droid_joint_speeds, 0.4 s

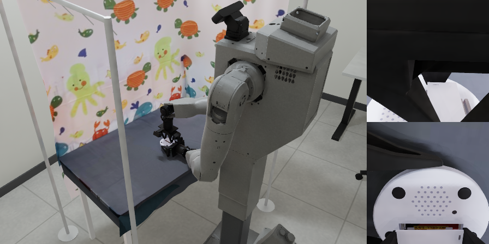R joints -22 -21 43 75 52 -36 77, 545 -117 61, 0 1 -100, 100 -9 0, 49. L joints 9 2 -53 -53 15 -28 -36, 540 -107 38, 98 -14 -11, -14 -99 2, 89. Torso joints -135. Base. Camera -483 1163 1309, 48 -67 -56, -81 -58 0

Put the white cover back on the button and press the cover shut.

[0.01, 0.01, -0.01, -0.04, -0.01, 0.02, -0.04, 0.52, 0.00, 0.00, 0.00, 0.00, 0.00, 0.00, 0.00, 0.08, 0.000, 0.000, 0.000, 0.000]
